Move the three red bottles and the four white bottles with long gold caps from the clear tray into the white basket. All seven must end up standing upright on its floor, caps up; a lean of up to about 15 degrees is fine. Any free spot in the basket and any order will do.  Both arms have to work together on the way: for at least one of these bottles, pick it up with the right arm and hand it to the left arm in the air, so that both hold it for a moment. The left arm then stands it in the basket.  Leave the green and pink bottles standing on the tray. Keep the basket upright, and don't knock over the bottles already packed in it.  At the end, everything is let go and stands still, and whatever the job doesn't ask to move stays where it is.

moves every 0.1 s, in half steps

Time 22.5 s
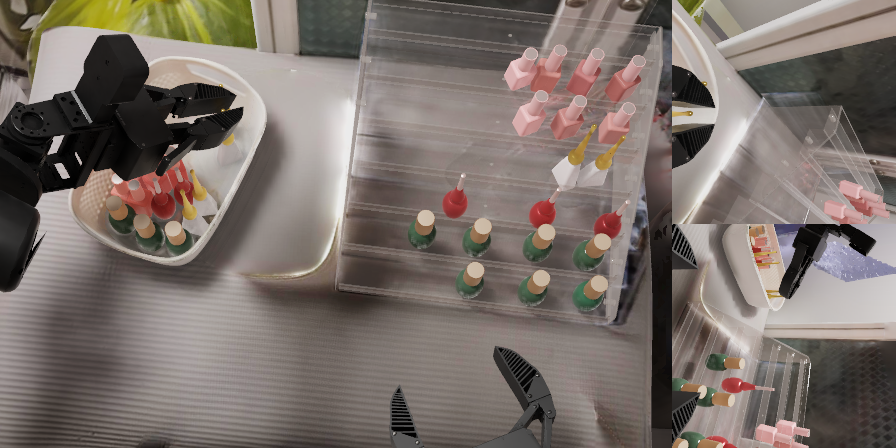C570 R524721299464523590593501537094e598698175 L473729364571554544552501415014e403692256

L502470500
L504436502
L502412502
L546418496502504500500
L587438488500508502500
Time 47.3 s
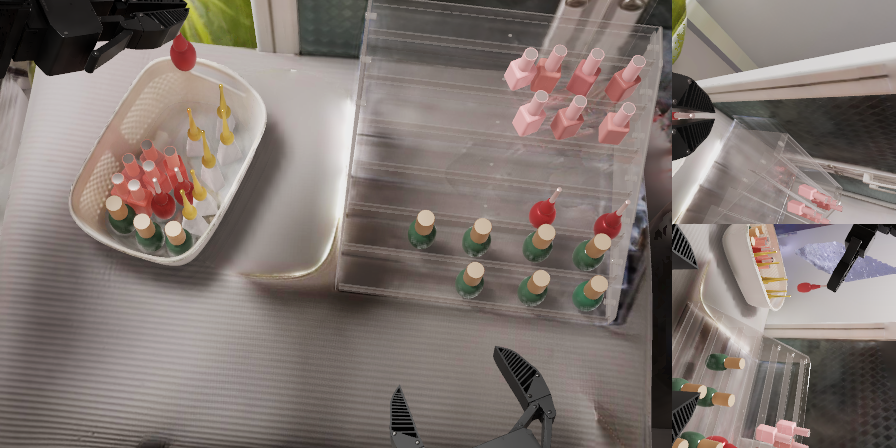C570 R524721299464523590593501537094e598698175 L462703377575554538545500411005e402675269

L498556498
L498576498
L500590496
L500592498
L498584498
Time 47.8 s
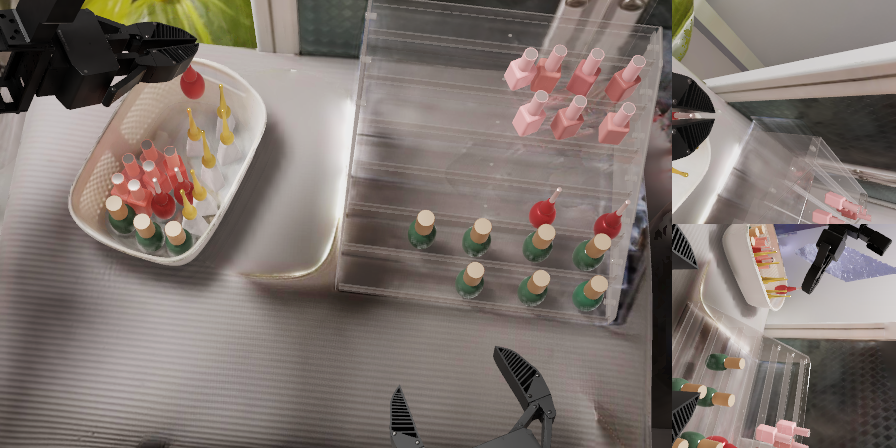C570 R524721299464523590593501537094e598698175 L462722377575554538545500411005e405681268

L498576496
L498554498
L500538498
L500524500
L500524498
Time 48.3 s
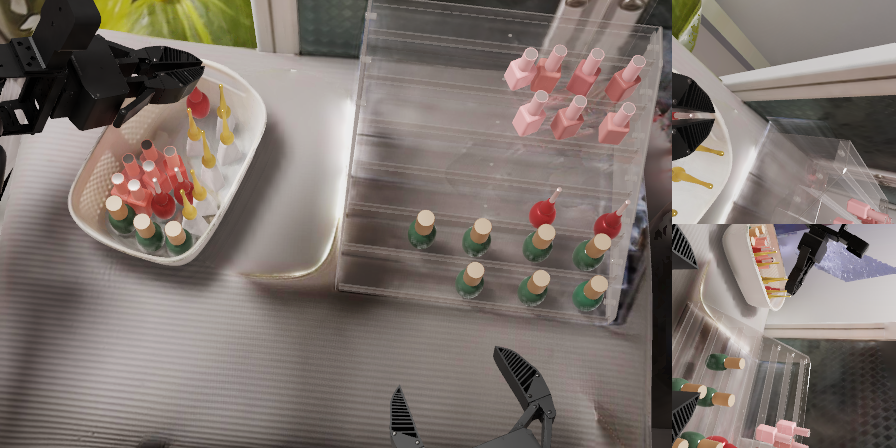C570 R524721299464523590593501537094e598698175 L462732377575554538546500411005e408684268

L498516498
L498508498
L500502498500502500514
L500500498500502500511
L500500500500500500508
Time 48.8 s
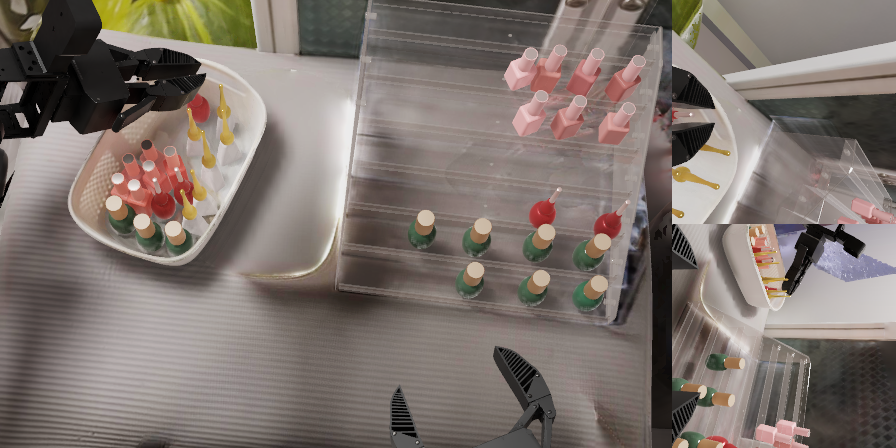C570 R524721299464523590593501537094e598698175 L462733376575554538545500411013e409685268

hold
hold
hold
L500486500
L500470500
L498436500
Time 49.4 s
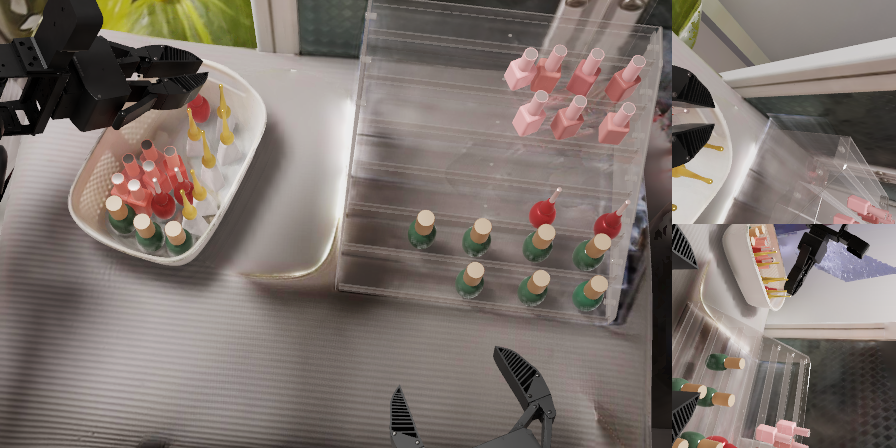C570 R524721299464523590593501537094e598698175 L463730376575554537545499411014e408684268

L496410502
L528406491
L559418477502502500500
L592454459502506500500
L606482453
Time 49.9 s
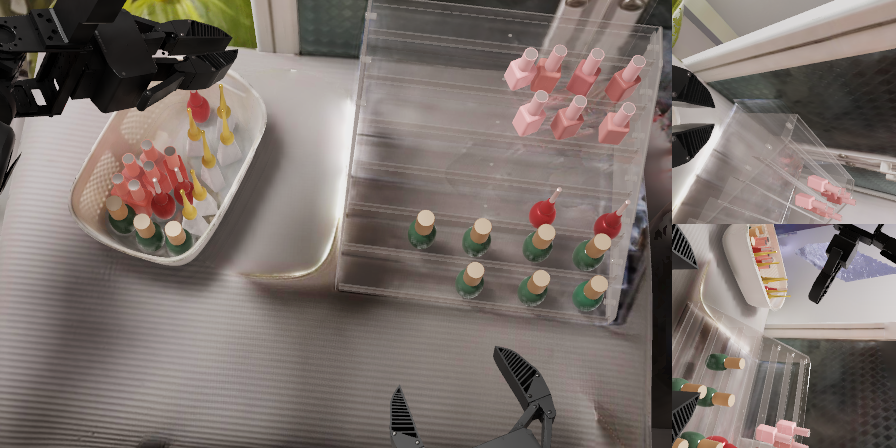C570 R524721299464523590593501537094e598698175 L475713371575554538545500411014e404681267

L615500444500506500500e528538493
L619502444500506498500e540542498
L615498448500504498500
L613500446
L617500446500506500508
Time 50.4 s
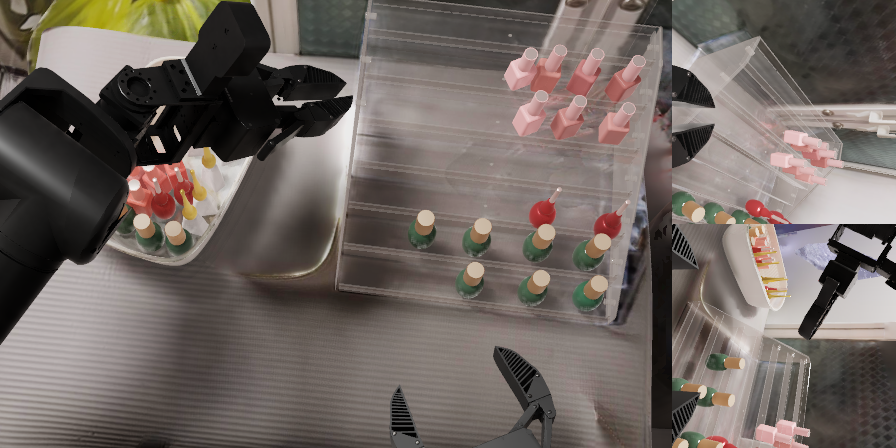C570 R524721299464523590593501537094e598698175 L505713358576554536542500409015e414690267

L617504442498508500508
L615502444500506500506
L615500444e574534502
L617502444498504498500e580532502
L617502444498504498500
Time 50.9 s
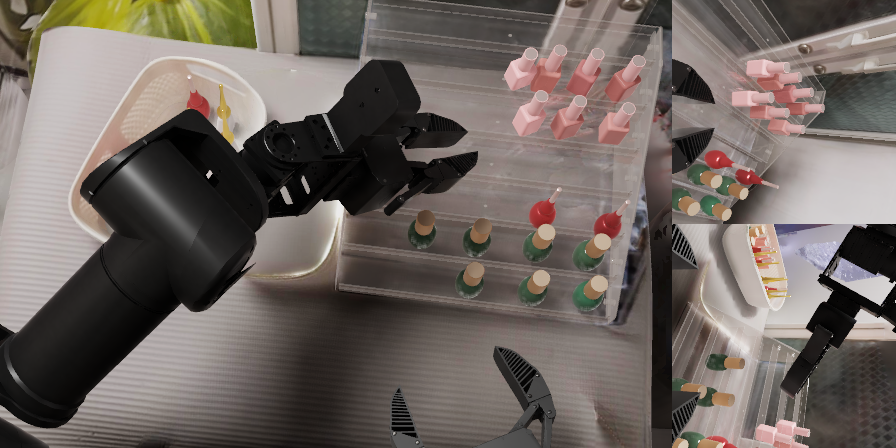C570 R524721299464523590593501537094e598698175 L534713345577554533539500408021e431696269

L602502453
L592504455500506500500
L564504469
L541504480
L518502493
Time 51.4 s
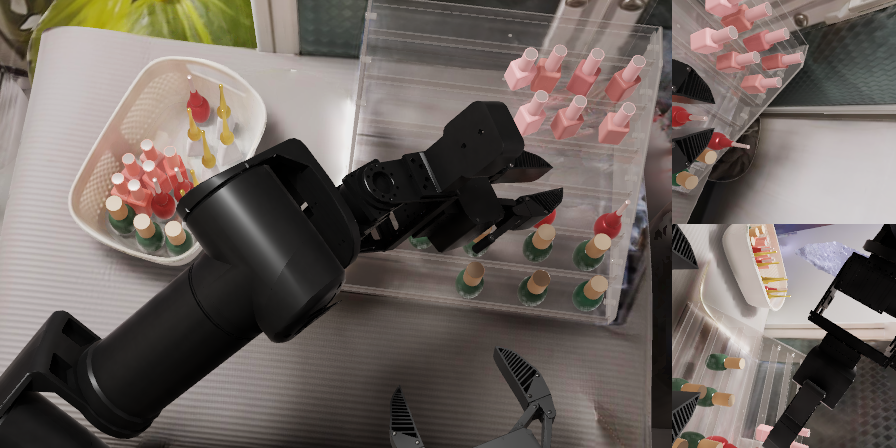C570 R524721299464523590593501537094e598698175 L552713337578554531537500407021e443698269

L506502498e498494506
Le494494506
L496502502
L498502502
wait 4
L506510504
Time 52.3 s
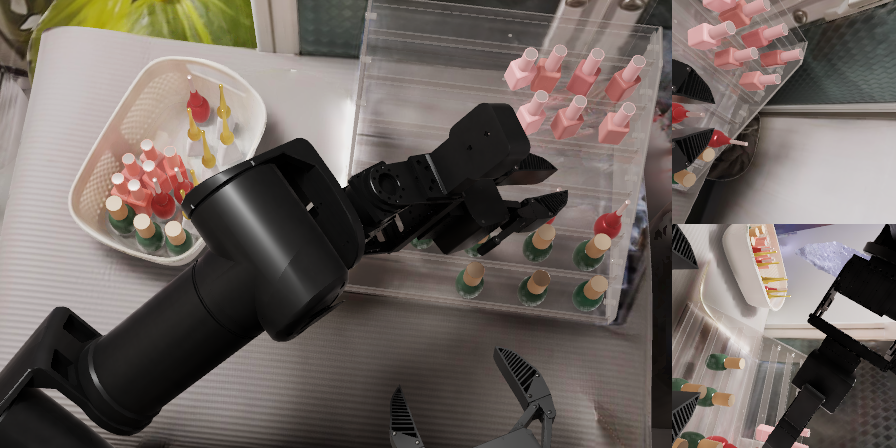C570 R524721299464523590593501537094e598698175 L553714337578554531537500407021e443698270

L512518507
L518524507
L522522505
L520520503e503488512
L516516503e499486514
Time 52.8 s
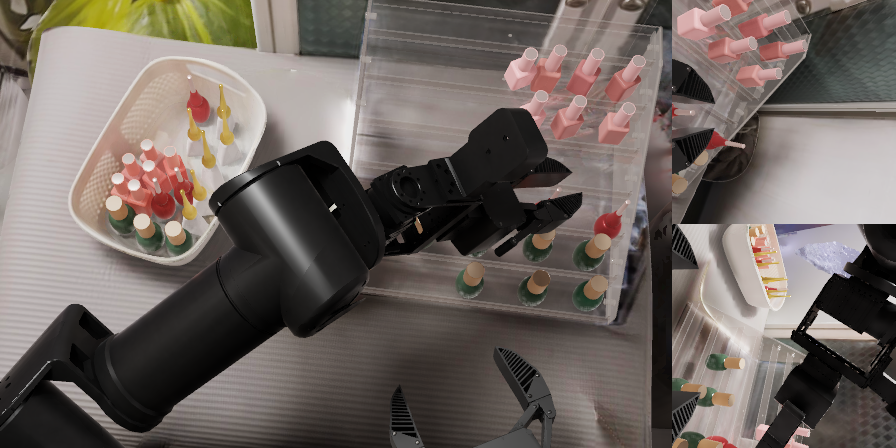C570 R524721299464523590593501537094e598698175 L557719338578554531537500407021e445697271

L502510506500500502479
L500506502498500502479
L500500500500500500487
hold
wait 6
L500484500
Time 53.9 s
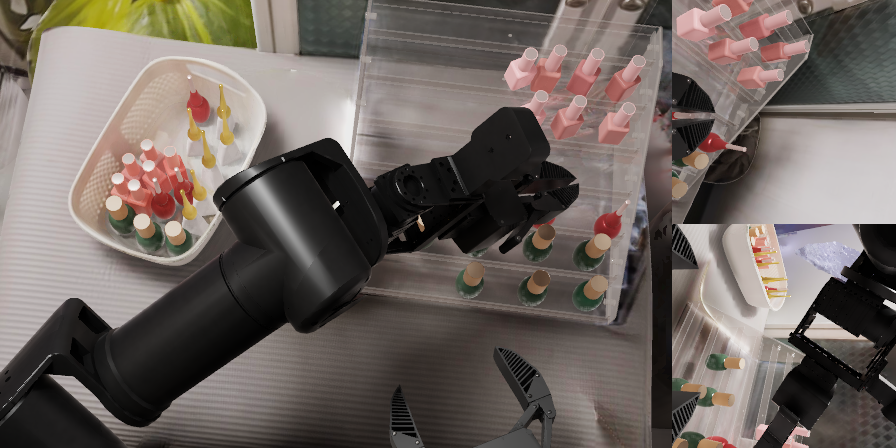C570 R524721299464523590593501537094e598698175 L557720339578555531537500407005e445695272

L500466500
L500426504
L500394504
L457402514502498498497e469464528
L411428523502496498497e431472518
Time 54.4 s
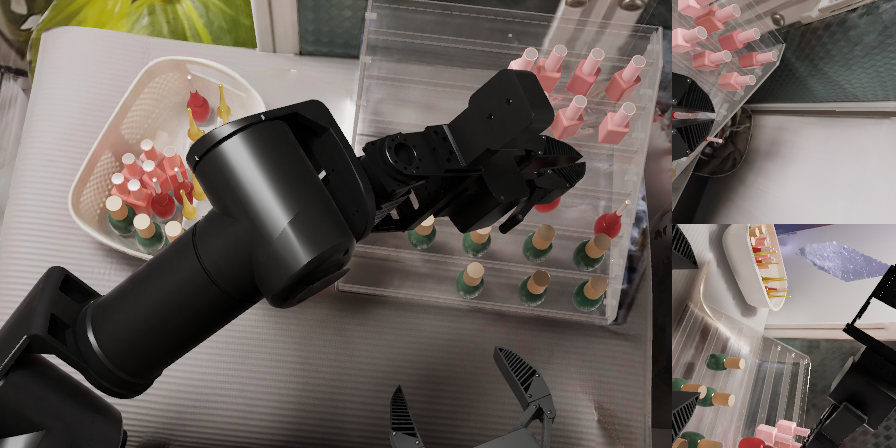C570 R524721299464523590593501537094e598698175 L552703339578555531537499407005e442690276

L374470537502492500497
L373486529502494498497
L369500527500492500497
L369498529500492500497
L373496533500494500497
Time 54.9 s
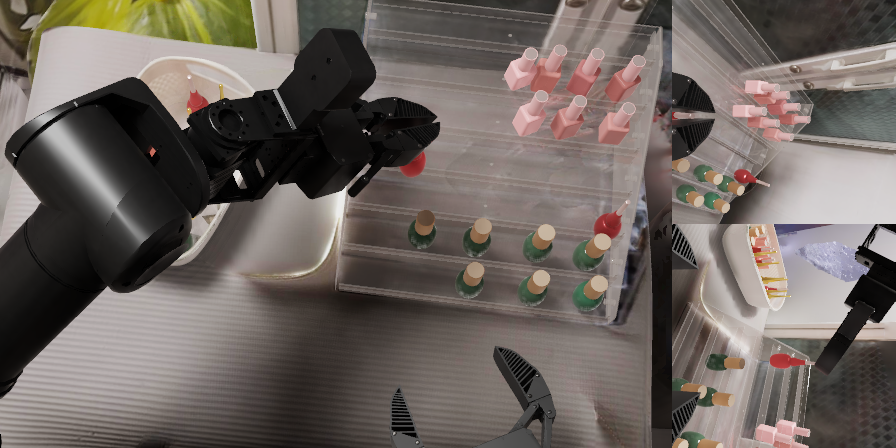C570 R524721299464523590593501537094e598698175 L518701347576555535542500409005e418688271

L372500537500494500497
L374502544500492500497
L373504553500492500497e444484471
L377504556500492500497e457484476
L377504560500492498497
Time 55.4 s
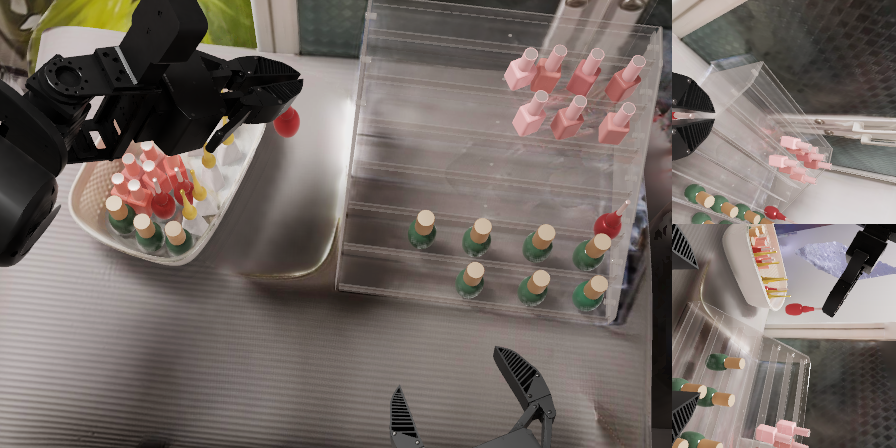C570 R524721299464523590593501537094e598698175 L487701358574554539546500411005e402682265

L377504562500492500497
L373504563500490500497
L387500558500492500497
L396504551498492500497
L426500538
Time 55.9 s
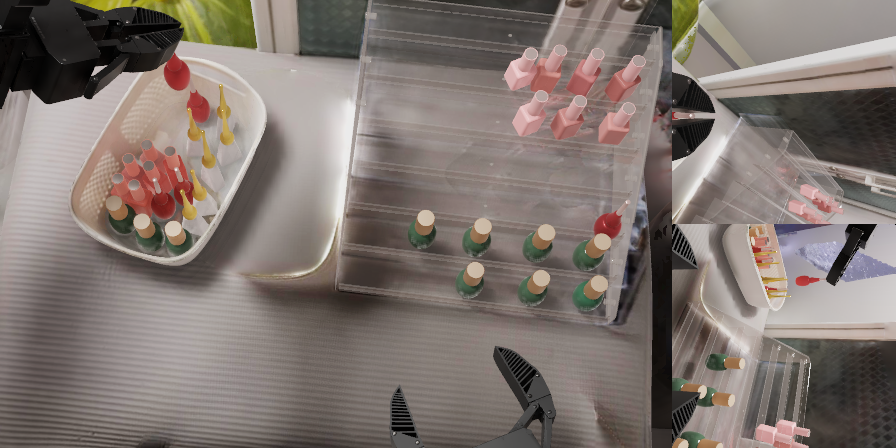C570 R524721299464523590593501537094e598698175 L459703372572555543552500414005e397677263

L449500527
L477498513e506504504
L492498506e506508502
L504496502
hold
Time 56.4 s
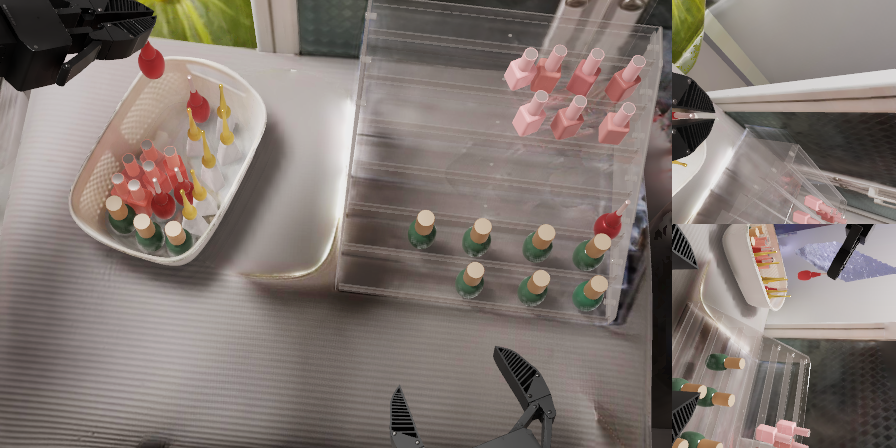C570 R524721299464523590593501537094e598698175 L454702374571555544552500415005e397677264

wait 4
L500514500
L500528500
L500554500
L500572500
L502588496
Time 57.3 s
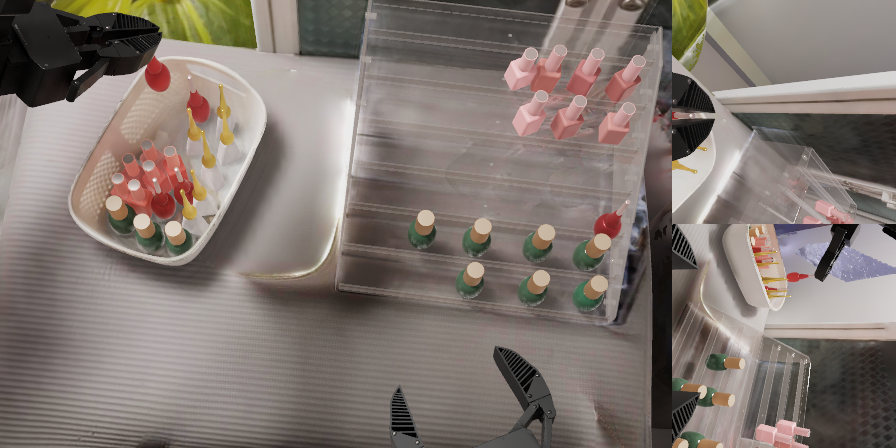C570 R524721299464523590593501537094e598698175 L454713375572554544552500415005e399680263

L502590496
L500584498
L500576498
L500554498
L500538498
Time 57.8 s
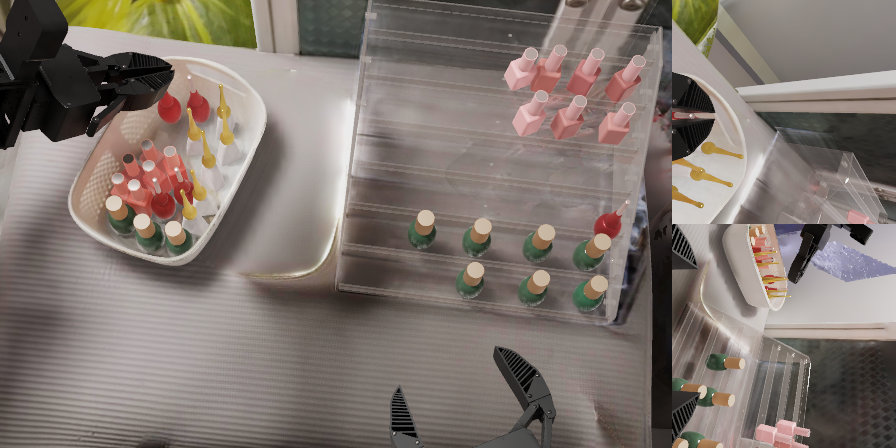C570 R524721299464523590593501537094e598698175 L454730375572554544552499415005e403686262

L500524500
L502522498
L502514498e508512496
L502506498e506510496
L502498500500498498514
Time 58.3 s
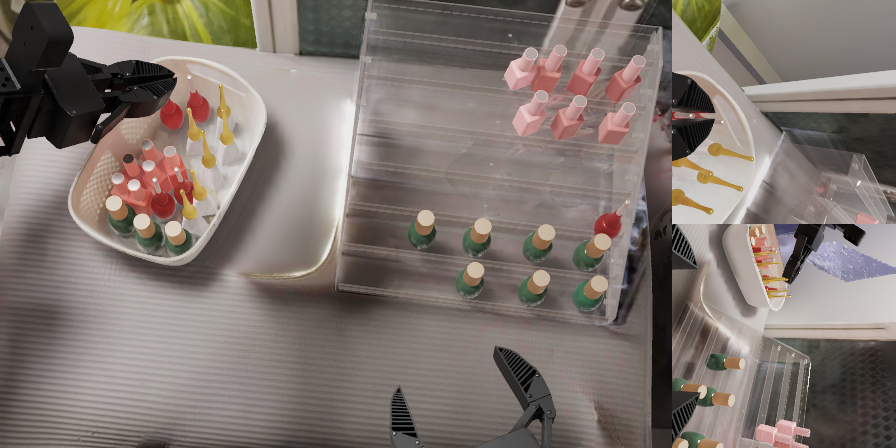C570 R524721299464523590593501537094e598698175 L455734374571555544552499415005e405688262

L500498500500498500511
L500500500500500500508
hold
hold
hold
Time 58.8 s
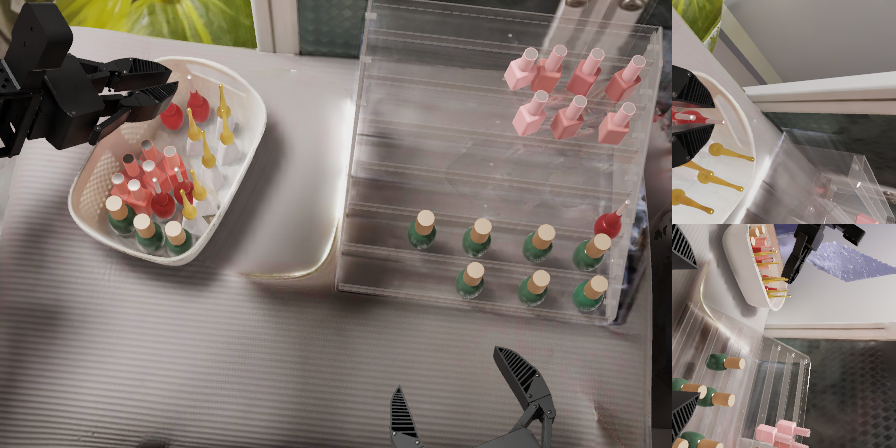C570 R524721299464523590593501537094e598698175 L454734374571555544553499415014e404688262

hold
L500480502
L500464500
L500428500
L498402500
L538406490504502500500
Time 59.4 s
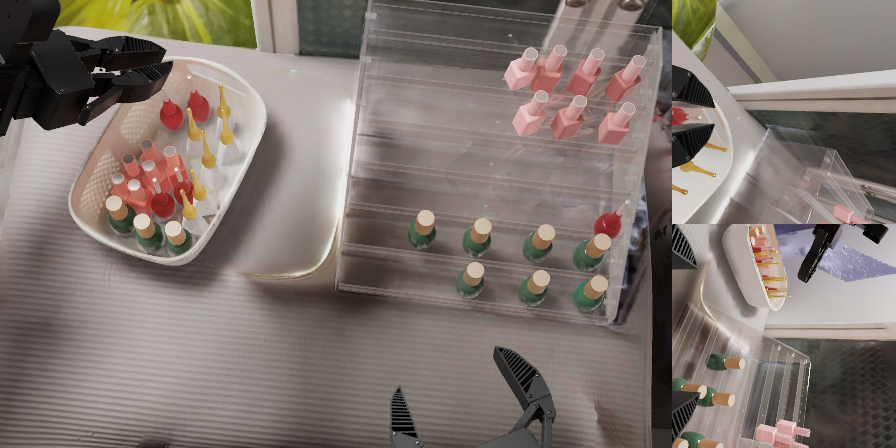C570 R524721299464523590593501537094e598698175 L456720374571555544553499415014e402685262

L579426474502506500500
L612464458500510500500
L624488458502510500500
L632504451500510500500e544540504
L630506449500510500500e550540505
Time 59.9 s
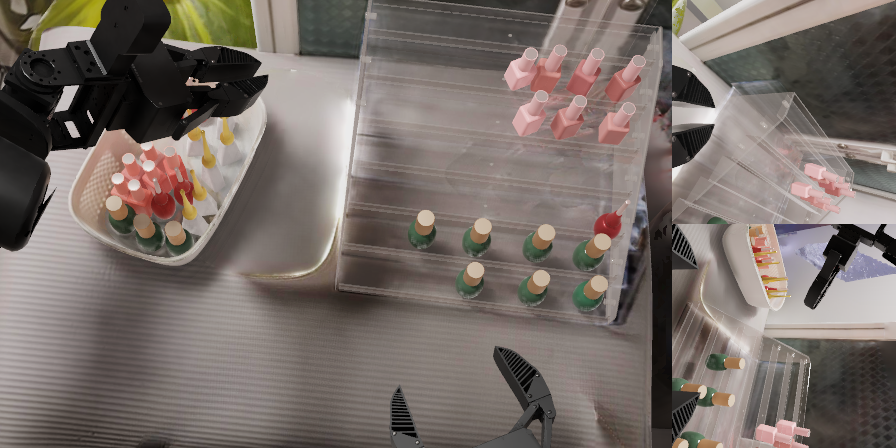C570 R524721299464523590593501537094e598698175 L484713364574555539547499412014e407688264

L630498451500510498500
L626502452500510500500
L628502451500510500500
L628500453502510500500
L628500453502510500508
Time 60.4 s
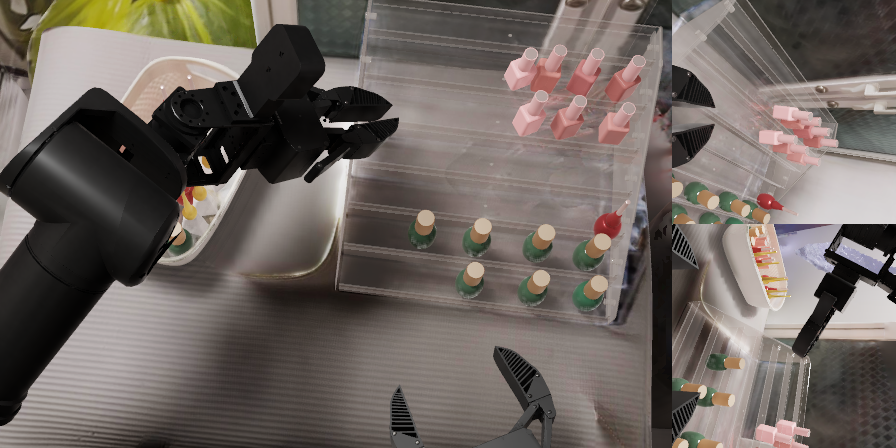C570 R524721299464523590593501537094e598698175 L516713353577554534540500409015e422695267

L628500451500510500508
L626500452500508500506
L626500454500508500500e583510512
L626502452500510502500
L624502454500510502500
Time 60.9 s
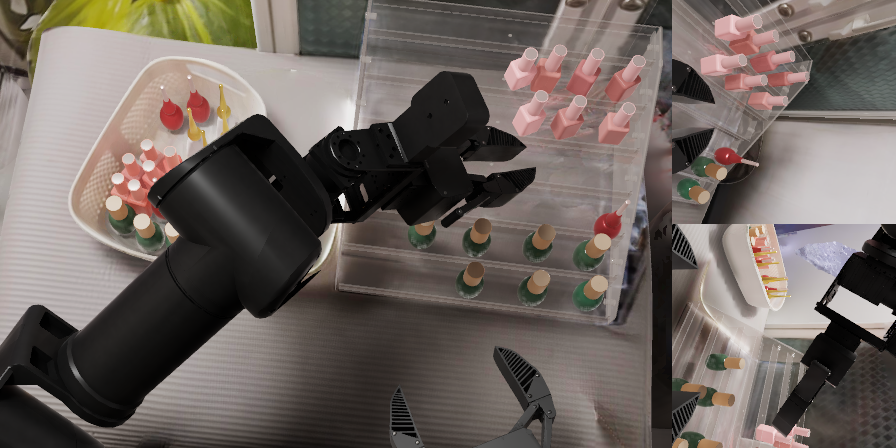C570 R524721299464523590593501537094e598698175 L549713341579554528533500406021e441697270

L614502458500508500500
L602504463500506500500
L573504472500506502500
L549502479e521482515
L522502495e501486514
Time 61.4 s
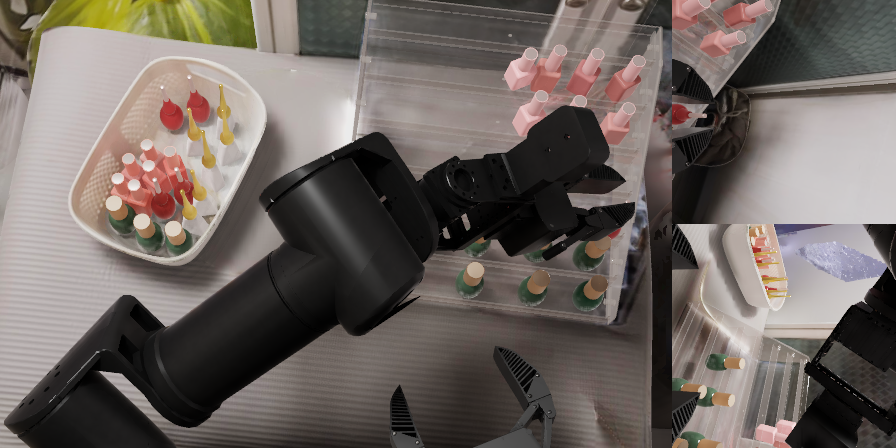C570 R524721299464523590593501537094e598698175 L569713333580554524529499404021e455695272

L504504500
L496504502
L498504502
L498502502
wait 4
L506510502
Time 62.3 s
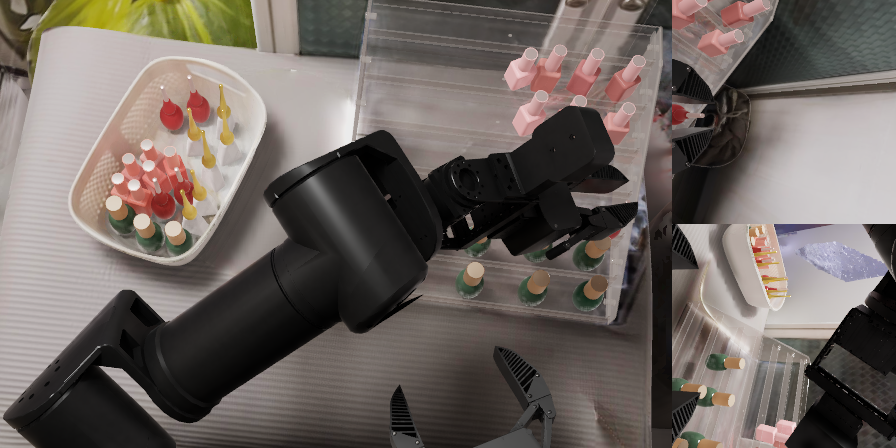C570 R524721299464523590593501537094e598698175 L569714334580555524529500404021e455694273

L514518503
L520524505
L522524505e503488510
L518522505e499484514
L510518507
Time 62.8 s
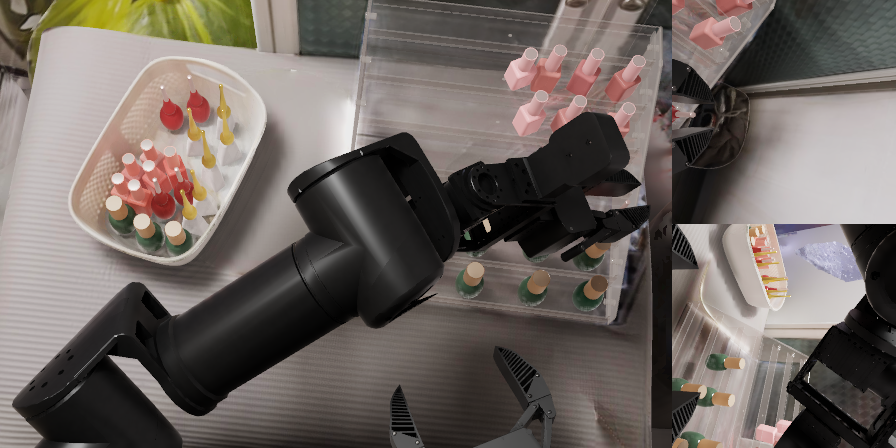C570 R524721299464523590593501537094e598698175 L574719335580555524529500404021e456692274

L506512504500500500479
L504504500500500500479
L502500498500500500486e491488510
Le491488510
L496500504
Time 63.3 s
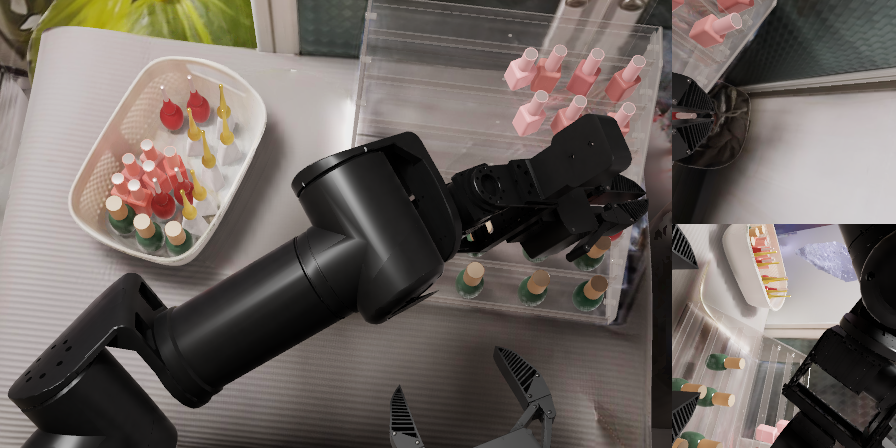C570 R524721299464523590593501537094e598698175 L574720335580555524529500404005e456690276

hold
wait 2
L500484502
L500470500
L502432502
L502406502e500458530
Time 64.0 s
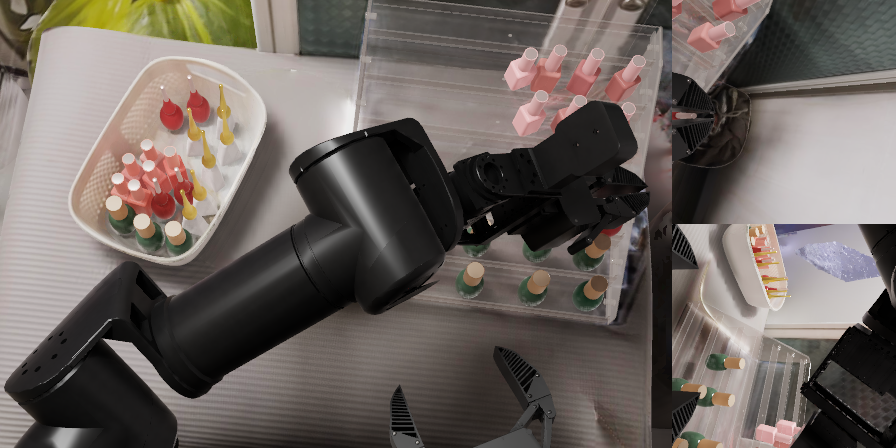C570 R524721299464523590593501537094e598698175 L574712335580556524529499404005e454688278

L467404512502498496497e467460530
L423424524504496498497
L388464538502492500497
L384484534502492500497
L377500532500492500497
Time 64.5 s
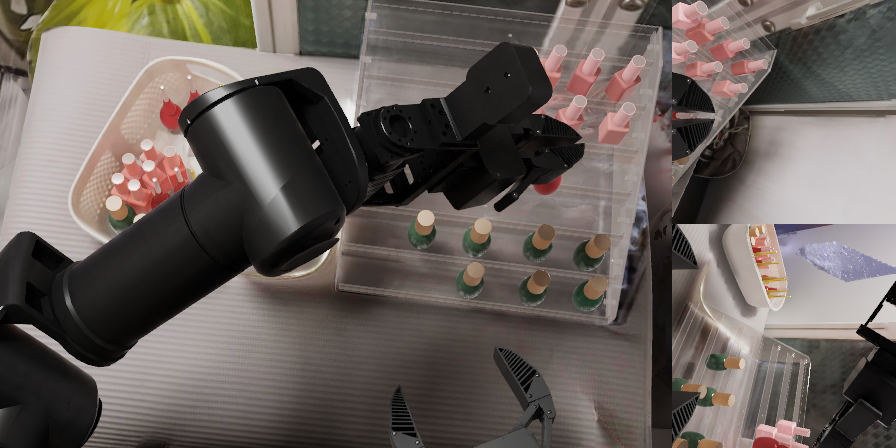C570 R524721299464523590593501537094e598698175 L551700341579555528533500406005e438683280

L379502530500492498497
L379500532500492498497
L379502530500492500497
L377500532500492500497
L377500532500492500497
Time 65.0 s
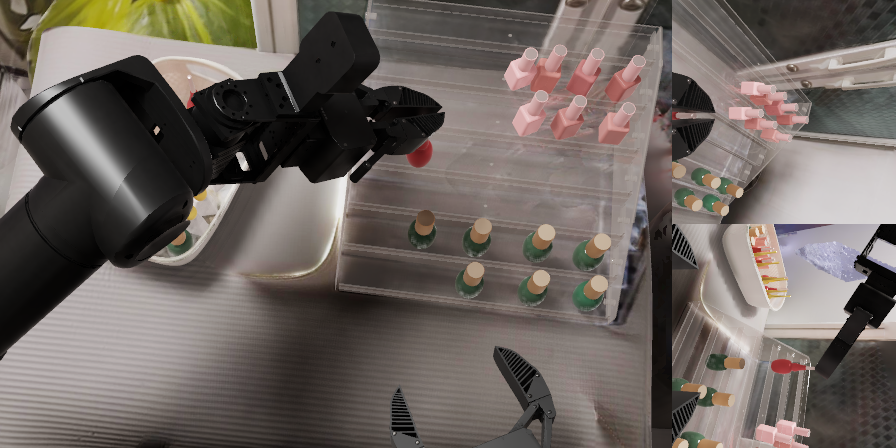C570 R524721299464523590593501537094e598698175 L520701349577555533540500408005e416682274

L377500532500492500497
L379502532500492498497e438498461
L377502532502492498497e446498459
L375504532500492500497
L374506535500490500497
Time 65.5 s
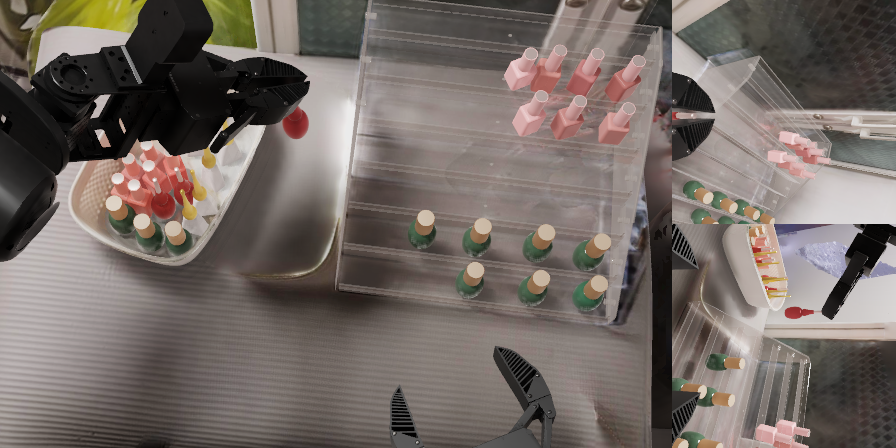C570 R524721299464523590593501537094e598698175 L489701357575554538545500411005e400679265

L376504536500490500497
L374506535500492500497
L374504535500492500497
L383506532500490500497e481494481
L397504527500492500497e489498487
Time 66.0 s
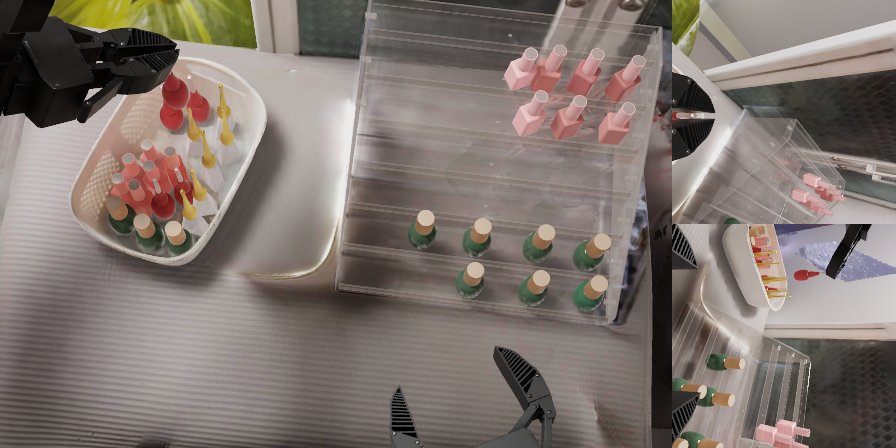C570 R524721299464523590593501537094e598698175 L459702365573554543550500414005e391675258

L429502520
L447502515500494500497
L476498507
L490498503
hold
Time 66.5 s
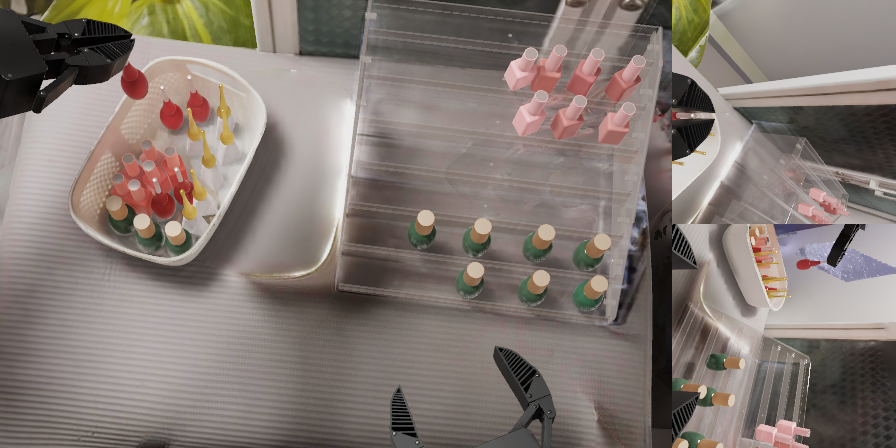C570 R524721299464523590593501537094e598698175 L450702368571554545553500415005e390675257

hold
L500514500
L500528500
L498556498
L500574498
L502590496
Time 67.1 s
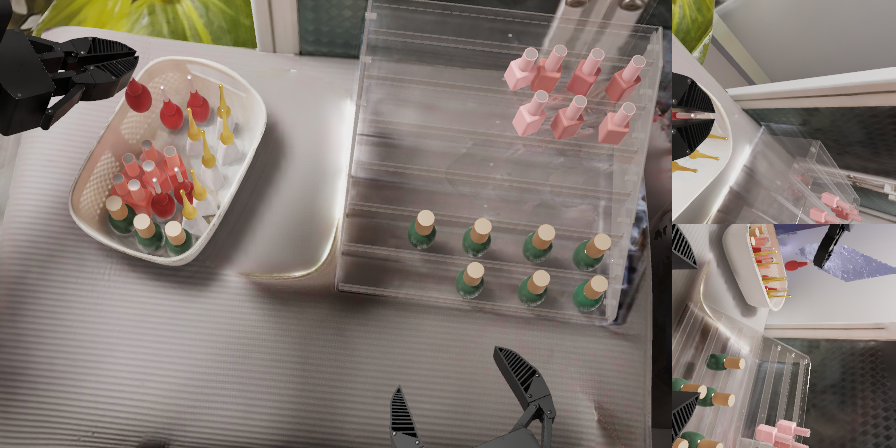C570 R524721299464523590593501537094e598698175 L449713368571553545553501415005e391678256

L502592496
L502586496
L502578496
L502554498
L502538498
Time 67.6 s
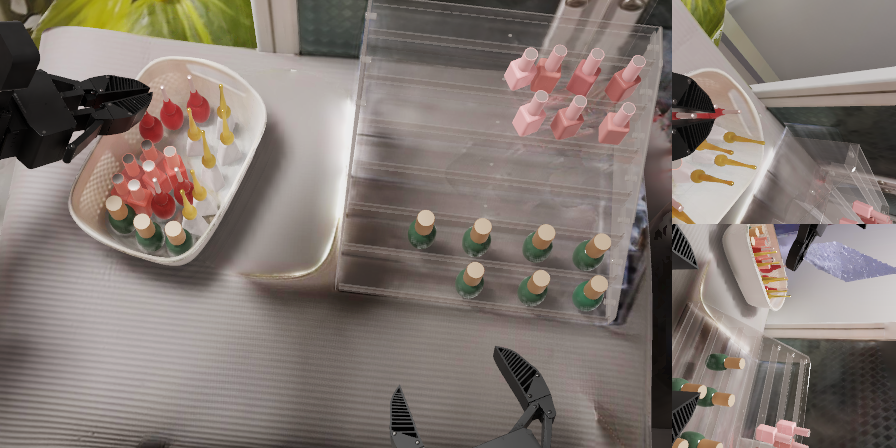C570 R524721299464523590593501537094e598698175 L449730368571554545553500415005e395684255

L502526500
L504524498
L504516498
L504506498
L504502498500502500514
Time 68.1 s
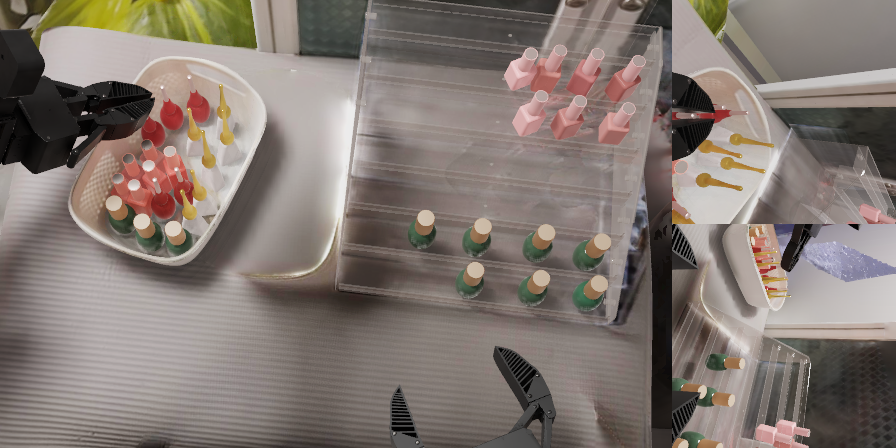C570 R524721299464523590593501537094e598698175 L449733368571554545553500415005e396685256

L502502498500502500511e506508500
L502502498500500500508
hold
hold
hold
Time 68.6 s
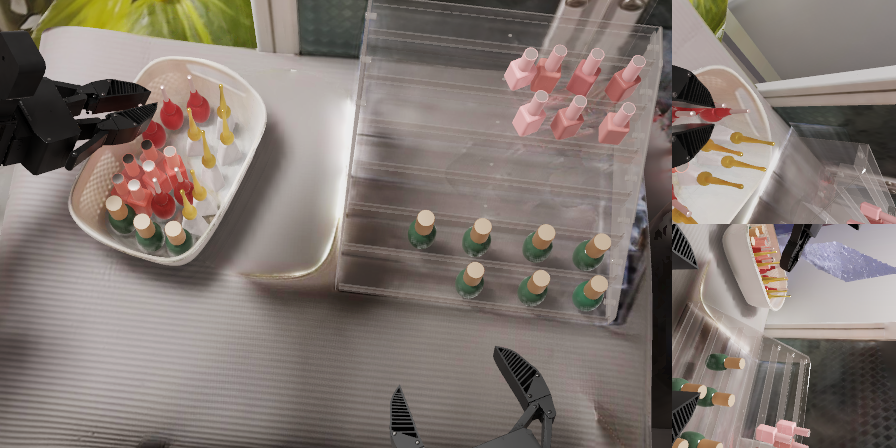C570 R524721299464523590593501537094e598698175 L449733368571554545553500415014e396686255

hold
L502484500
L500466500
L488430497
L476402491
L455402478502500500540
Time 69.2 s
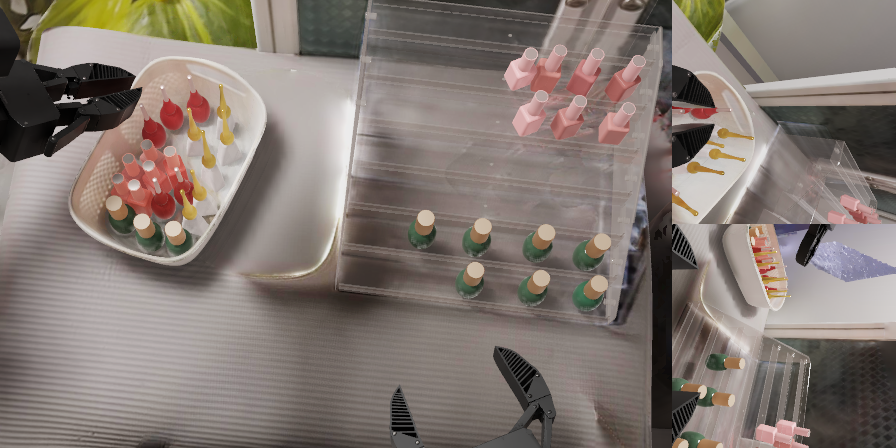C570 R524721299464523590593501537094e598698175 L446719365572554544553499415018e392681253

L438420465502502500540
L444450469500500502540
L463468478500500502539
L485486487500500500527
L494496496500500500516e500506496
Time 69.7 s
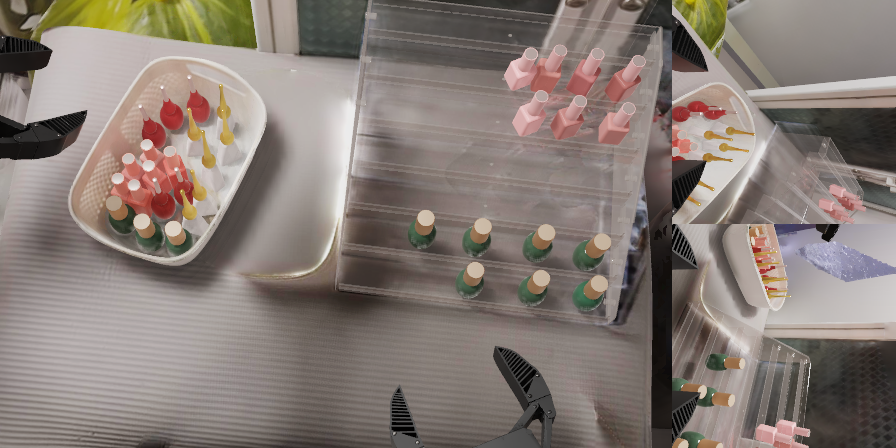C570 R524721299464523590593501537094e598698175 L437709360571554545553500415077e384674247

L500502498500500500506e504508500
hold
hold
hold
hold
